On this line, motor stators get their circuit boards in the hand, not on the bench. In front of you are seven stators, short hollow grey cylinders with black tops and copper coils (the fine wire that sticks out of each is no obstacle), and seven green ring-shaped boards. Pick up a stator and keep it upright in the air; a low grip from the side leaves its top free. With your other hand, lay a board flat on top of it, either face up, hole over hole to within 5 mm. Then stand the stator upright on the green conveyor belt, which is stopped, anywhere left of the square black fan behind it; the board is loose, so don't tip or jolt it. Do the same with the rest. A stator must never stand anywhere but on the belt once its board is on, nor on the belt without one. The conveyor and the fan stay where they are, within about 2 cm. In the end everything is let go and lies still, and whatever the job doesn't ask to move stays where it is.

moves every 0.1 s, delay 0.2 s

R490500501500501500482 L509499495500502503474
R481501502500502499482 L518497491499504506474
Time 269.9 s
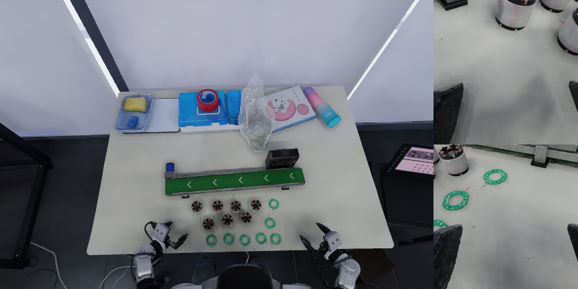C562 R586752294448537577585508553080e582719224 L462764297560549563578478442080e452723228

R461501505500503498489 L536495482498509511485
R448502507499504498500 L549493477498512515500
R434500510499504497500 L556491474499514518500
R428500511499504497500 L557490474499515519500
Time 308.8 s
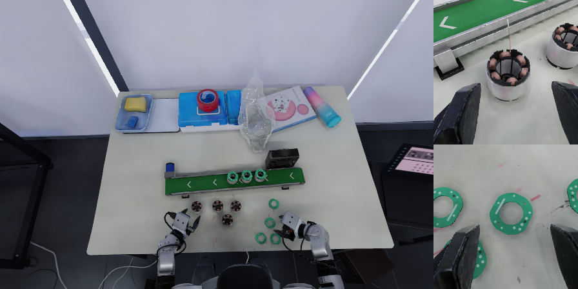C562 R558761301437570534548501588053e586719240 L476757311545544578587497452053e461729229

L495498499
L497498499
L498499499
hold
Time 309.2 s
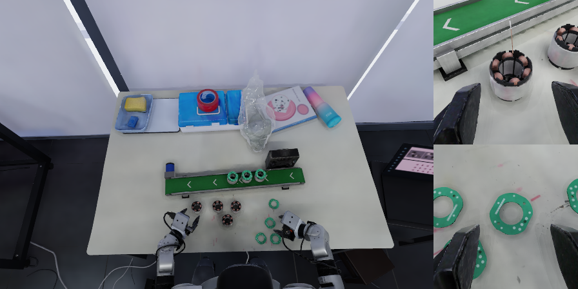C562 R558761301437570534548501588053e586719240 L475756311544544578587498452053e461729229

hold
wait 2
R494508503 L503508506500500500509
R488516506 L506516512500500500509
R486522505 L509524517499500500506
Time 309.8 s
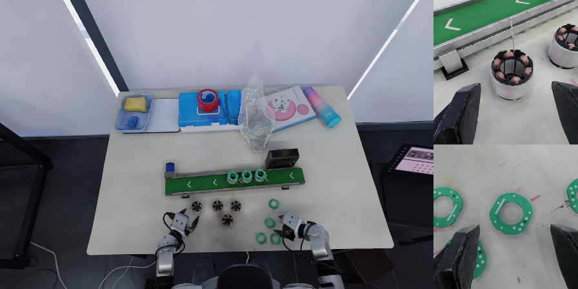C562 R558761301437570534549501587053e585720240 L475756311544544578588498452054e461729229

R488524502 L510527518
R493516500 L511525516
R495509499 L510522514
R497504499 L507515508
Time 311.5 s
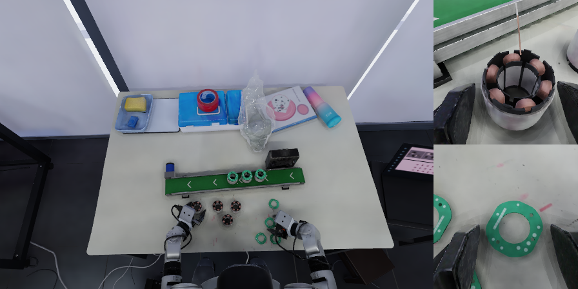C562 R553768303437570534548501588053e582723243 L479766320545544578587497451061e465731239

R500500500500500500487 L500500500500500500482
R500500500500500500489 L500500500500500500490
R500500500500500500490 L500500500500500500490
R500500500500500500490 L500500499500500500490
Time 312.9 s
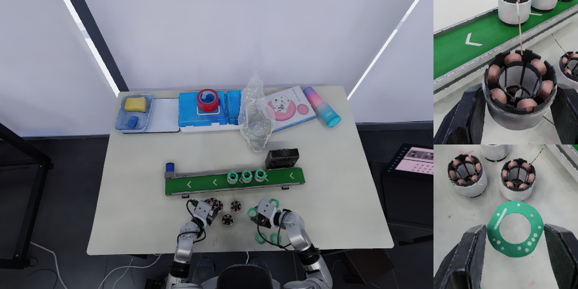C562 R534749308434569532544501590043e579723253 L496753320551544574583495445044e467732240

R464486507498499498490 L503497501
R475491506 L502496502
R490497504 L502495502
R495498503 L502496502
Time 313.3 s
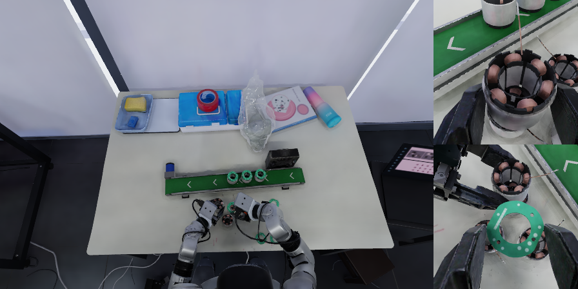C562 R514740311433569528539501592043e568721267 L501753319553545572582496443044e469733241

R500499503 L502496501
R499498503 L501497501
R499498503 L501498500
R499498503 L501498500
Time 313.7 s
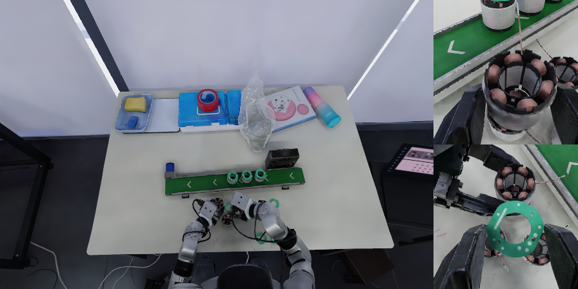C562 R512740311434570527540502591043e565721269 L501753320553544573582497442044e469733241

R500498502
hold
hold
hold
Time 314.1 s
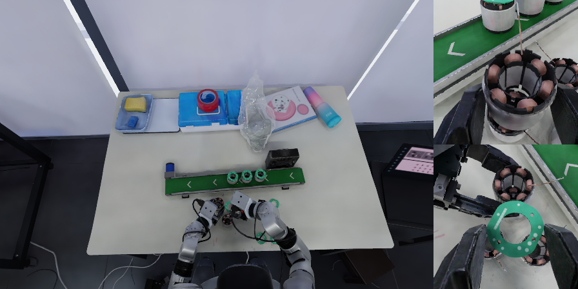C562 R512740312435570528541502591043e565721270 L502752320553544573582497442044e469733241

R491500504
R482501509
R473504513
R472507515
R479512511
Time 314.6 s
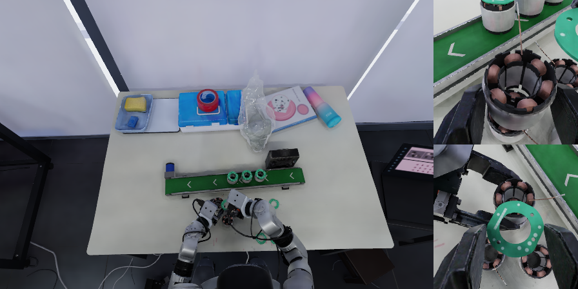C562 R509739313434570528540501592043e563720271 L502752320553543573581497442044e469733241

R489517507
R497513503
R498507500
R499502499
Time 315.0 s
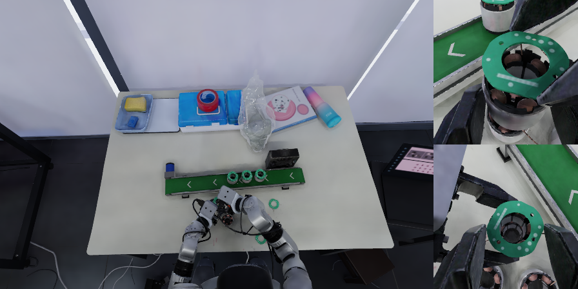C562 R501743317435570528541501591043e556720273 L502752320553543573582497442044e469733241

hold
R499501499
hold
hold
R499501499500499500514
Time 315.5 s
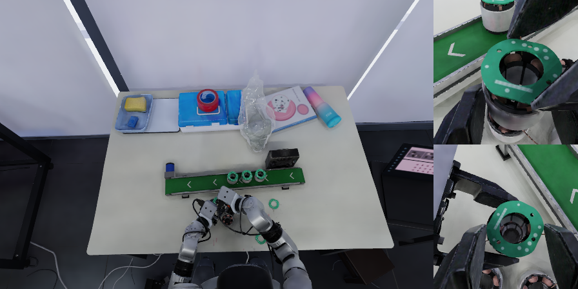C562 R501744318435571529541501591043e556720273 L502752320553543573582497442044e469733241

R500500499500499500512
R506492497500499500508
R512483494
R532485484
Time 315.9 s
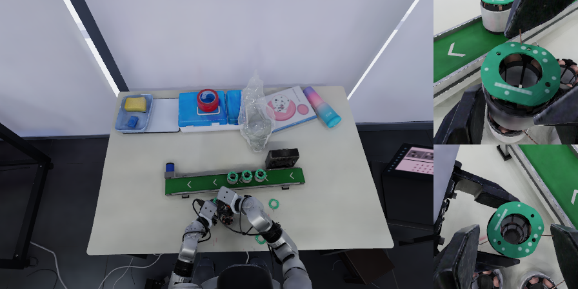C562 R501744317435571528540501591053e557720273 L502752320553543573582497442044e469733241

R547490476500501501500
R558504469500502501500 L501500510
R557511466501502502500 L502499519500501500490
R558517466503502503500 L502501535499502500490
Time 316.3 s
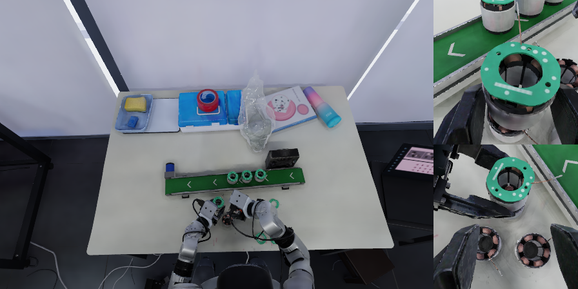C562 R511742313437572528542501591053e564721270 L502752320553543573582497442044e469733241

R558517468504501503500 L502502545498503500490
R558517471505501502500 L502504551498503500490
R560517473506501502500 L502506549498503499490
R559518475505502501500 L500512537
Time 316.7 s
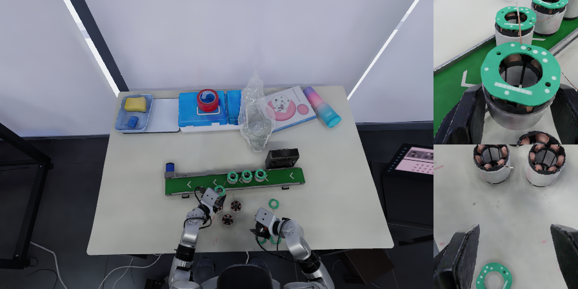C562 R533751299437573528545504589053e580723248 L503751331554543572580499440044e470731252

R557517476505503501500 L498517526498501499490
R545513483504502500500 L498518513
R535509487503502500500 L498515507
R521504494 L499507503
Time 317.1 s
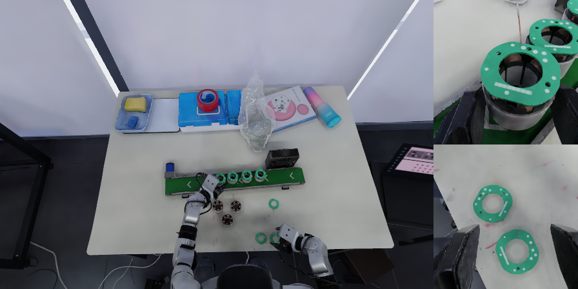C562 R555760288437571532547503588053e585718229 L504755345557545569578497437044e473725267

R512501496 L499503502
R506499498 L499502501
R505499498 L499502501
R504499498 L499502501
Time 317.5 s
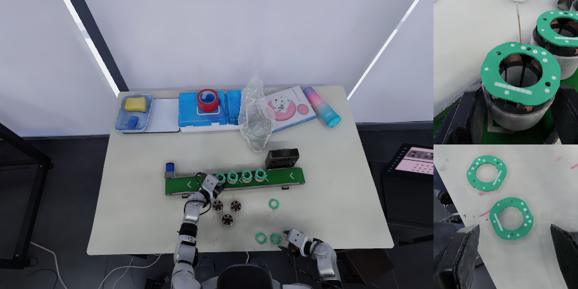C562 R561762286437570534547500588053e586717226 L504757346558543569577498437044e474724269

R504499498 L499502501
R503500498 L499502501
R502500499 L499502501
L499502501
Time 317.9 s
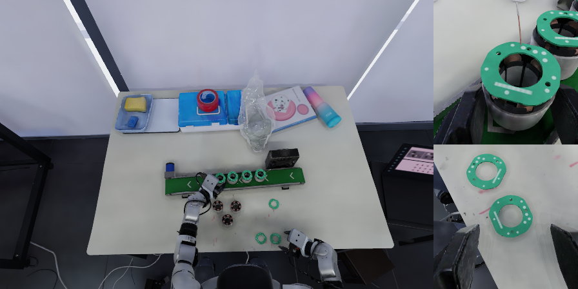C562 R561761286437570534548501588053e586716226 L504757346558543569577498437044e474724269

L499502501
L499502501
L499502501499499500514
L499502501499499500510
L494498494499500501506
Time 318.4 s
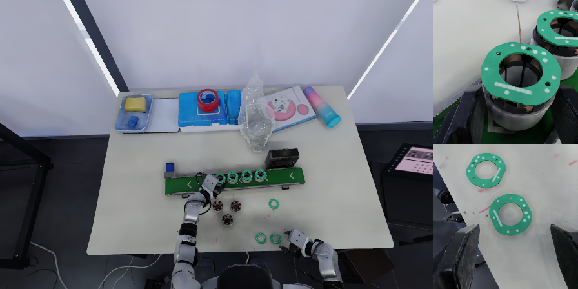C562 R562761286437570534548501588053e586716225 L504757346558543569577498437045e474724269

L488493488
L484486473501499500500
L484482462
L495485449502496499500
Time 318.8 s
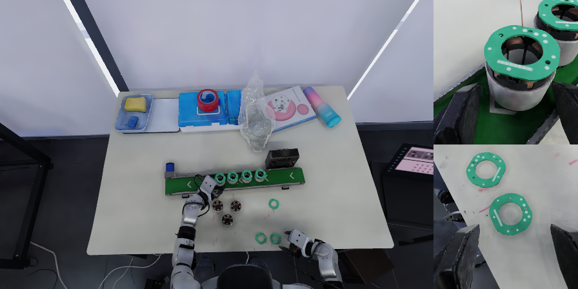C562 R562761286437570534548501588053e586716225 L501758343557545569578498438053e472726264

L506489443502494499500
L514494437503492499500
L515495437503493500500
L515495442503493501500
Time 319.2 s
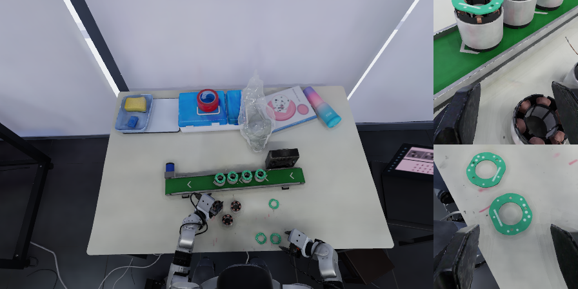C562 R562761286437570534548501588053e586716225 L499757323553545571582495442053e469732245

L515495447503494501500
L513495460503496500500
L511496470503498499500
L508496485
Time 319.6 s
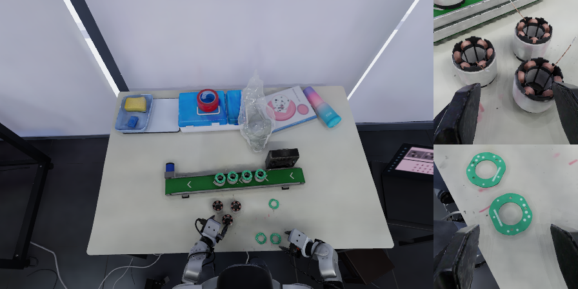C562 R562761286437570534548501588053e586716225 L503758303545546576587497450053e472731224

L505498491
L503498496
L503500495
L503501495
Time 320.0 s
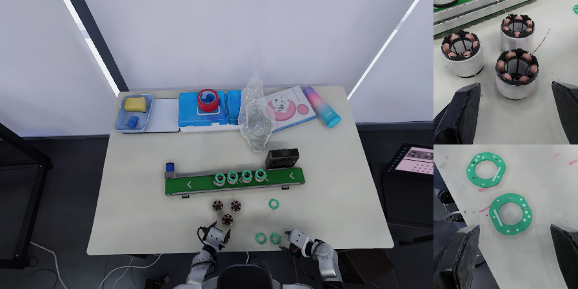C562 R562761286437570534548501588053e586716225 L505756298544544578588498452053e473729218

L502502495
L502501497
L501500498
hold
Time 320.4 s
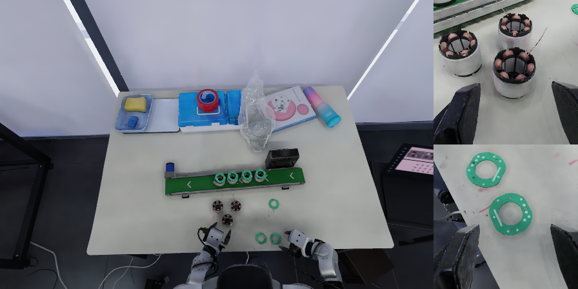C562 R562761286437570534548501588053e586716225 L505756298544544578587498452053e473728218

hold
hold
hold
R494508503 L504508507500500500509
